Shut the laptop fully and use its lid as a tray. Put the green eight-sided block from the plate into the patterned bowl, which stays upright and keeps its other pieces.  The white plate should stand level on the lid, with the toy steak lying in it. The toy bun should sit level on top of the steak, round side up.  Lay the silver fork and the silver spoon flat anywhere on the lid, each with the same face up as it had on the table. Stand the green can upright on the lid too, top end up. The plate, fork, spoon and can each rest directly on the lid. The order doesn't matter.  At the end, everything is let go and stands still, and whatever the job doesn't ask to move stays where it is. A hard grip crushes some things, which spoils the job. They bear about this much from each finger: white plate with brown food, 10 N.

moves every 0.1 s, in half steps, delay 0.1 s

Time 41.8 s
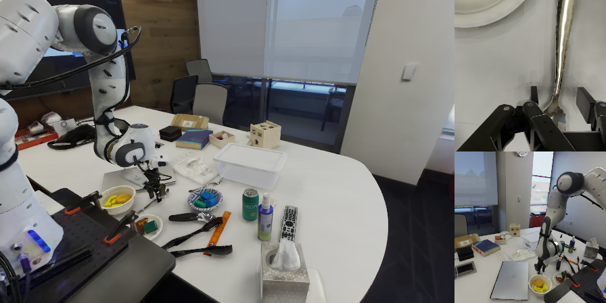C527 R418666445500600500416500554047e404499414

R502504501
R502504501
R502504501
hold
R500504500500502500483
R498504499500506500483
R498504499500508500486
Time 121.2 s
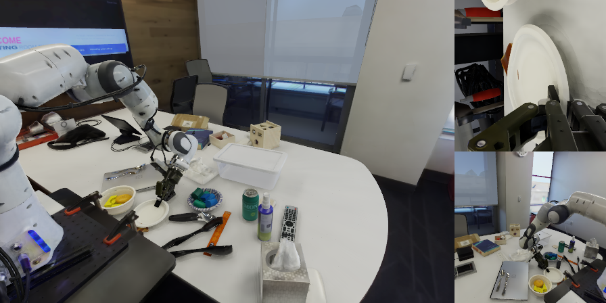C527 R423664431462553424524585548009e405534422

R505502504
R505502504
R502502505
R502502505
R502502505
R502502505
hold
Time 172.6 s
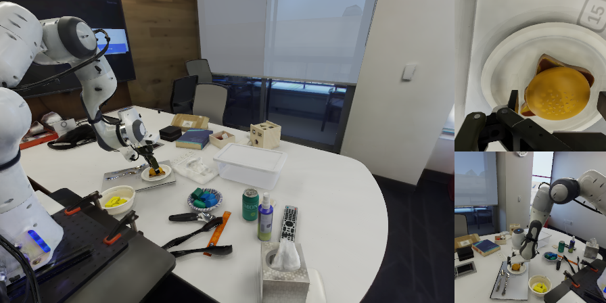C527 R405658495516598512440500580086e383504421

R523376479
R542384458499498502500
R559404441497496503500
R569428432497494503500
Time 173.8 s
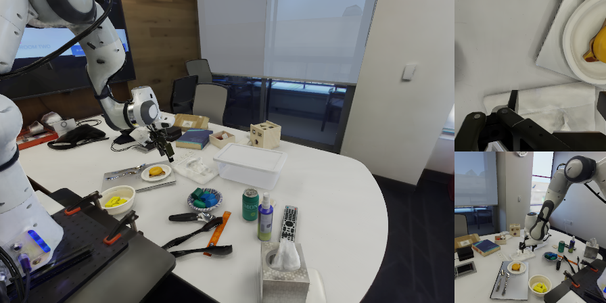C527 R428635480513599509433502574086e398483406

R551494462501490503500
R556494462501490503500
R560496461501488503500
R569496454501486503500
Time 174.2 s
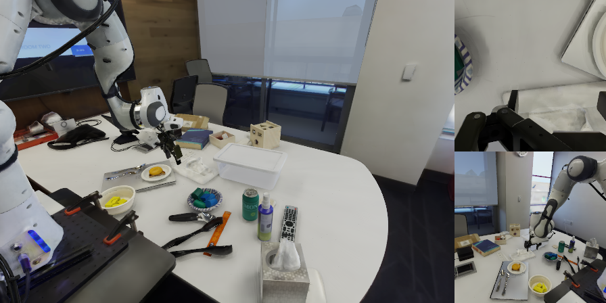C527 R438635473511599508430502572086e405482402

R556496462502490501500
R558496460502490501500
R558496460502488501500
R566496457501488503500
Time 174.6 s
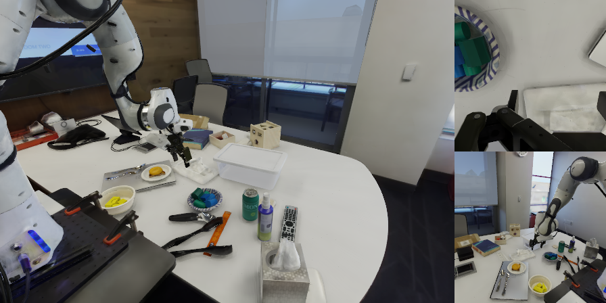C527 R448635466509599507427502568086e412482398

R555496463501490503500
R558496460499490502500
R563496458499488502500
R570496457499488502500
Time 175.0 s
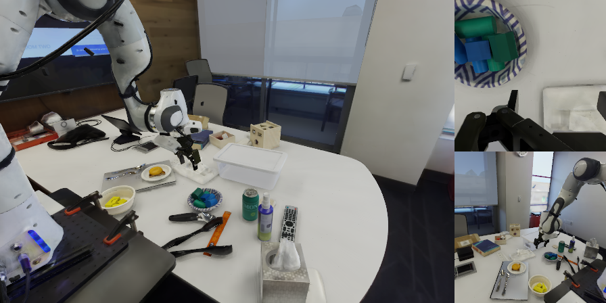C527 R458635460507599507424501565086e418482394

R560496467500490500500
R566496468500490500500
R569498467498490499500
R578498464497488501500
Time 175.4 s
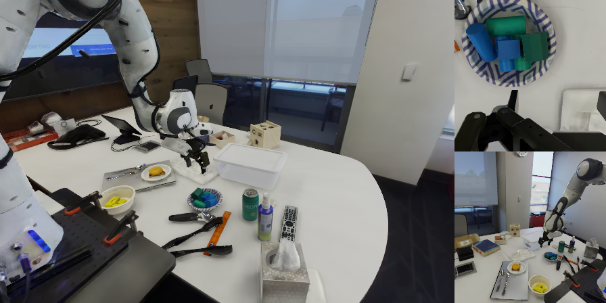C527 R467635452506600506421501561086e424482388

R567500472500490500500
R571502472500490500500
R574506469500490500500
R582508465499490502500
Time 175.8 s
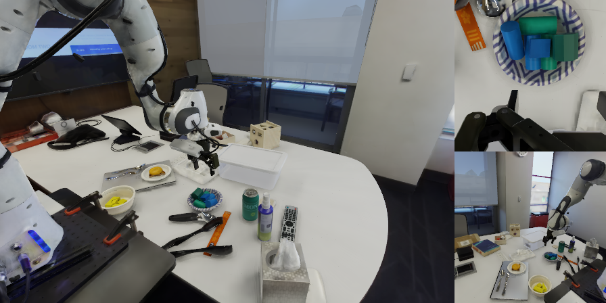C527 R476633445505600505418501557086e428482383

R570510476500492500500
R574512475500492500500
R577514474499490502500
R585514469499488502500
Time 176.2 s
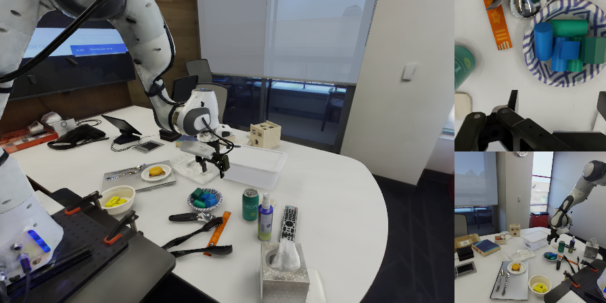C527 R486633439504600503416501553086e432483379

R573514477502492501500
R577516474502492501500
R579516473499492502500
R588516468499490502500
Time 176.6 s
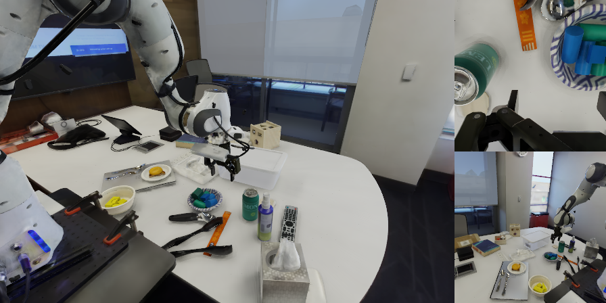C527 R496632432502600502413501549086e436484375

R575516478502492501500
R578516477502492501500
R574518475502494501500
R573516477500494500500
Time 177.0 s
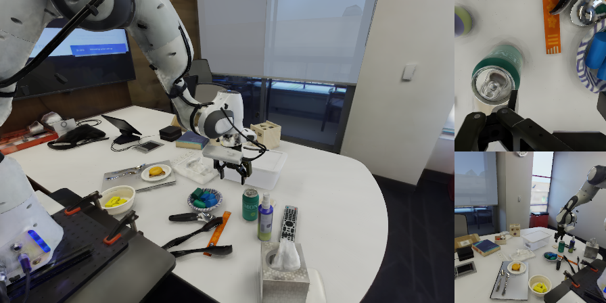C527 R505632426501600501411501545086e440487371

R562516483
R556516488502496501500
R550516492
R546516492502496501500
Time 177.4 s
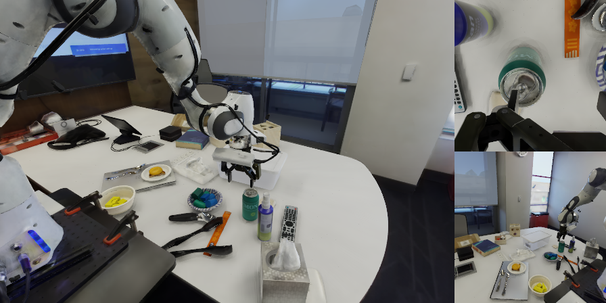C527 R512632422501600500409501542086e442489369

R543516493
R538516496
R532516500
R532514500
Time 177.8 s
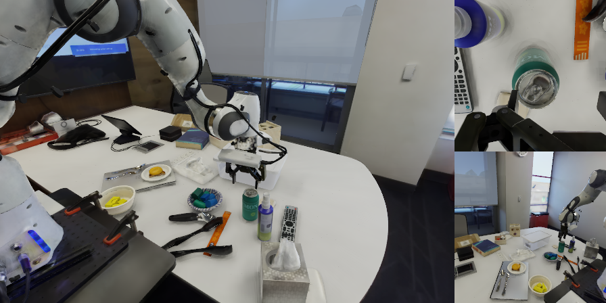C527 R516633419500600499408500540086e444491368

R532514500502500501500
R533514498
R530514499
R525514501
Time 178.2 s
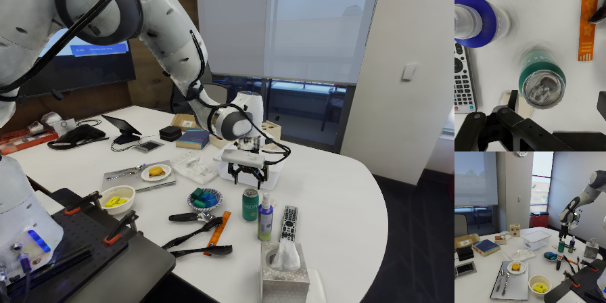C527 R518633418499600499408500539086e444492367

R522514504
R519514505
R518514505
R518514505
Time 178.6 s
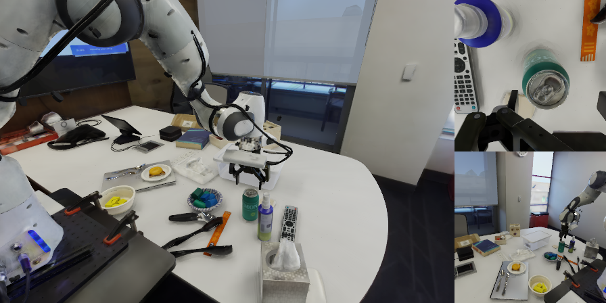C527 R519633418499600499408500539086e445493367

R516514504
R512510502
R507506503
R504502501
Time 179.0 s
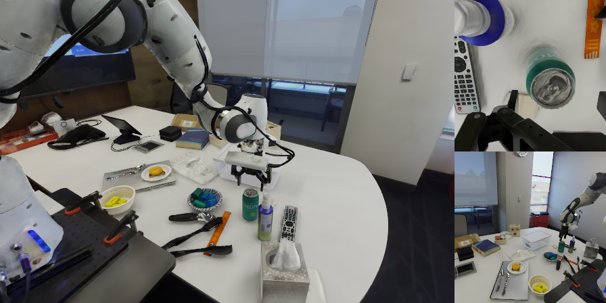C527 R521634419499600500409499540086e446495367

hold
hold
hold
hold
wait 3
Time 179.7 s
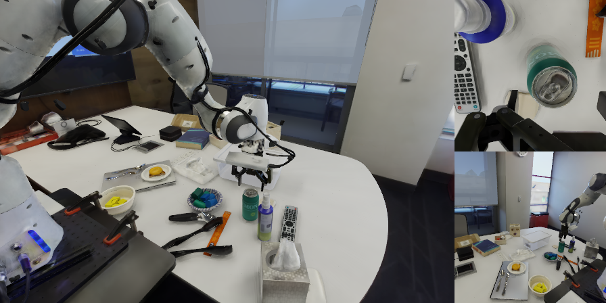C527 R521635419499600500408499540086e447495367

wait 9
R498518499
R498534499
R498536499
R502546501
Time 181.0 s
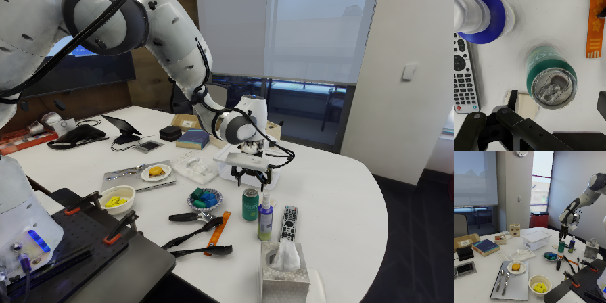C527 R521636419499600500408499540086e447496367

R504548501
R506548502
R509540505
R510534506
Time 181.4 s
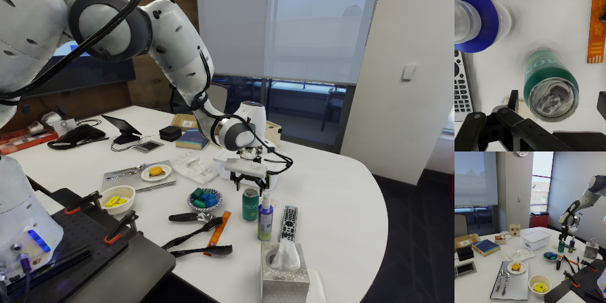C527 R520641418499600501408499539086e448498367

R514532508
R516532508
R516532508
R516532508
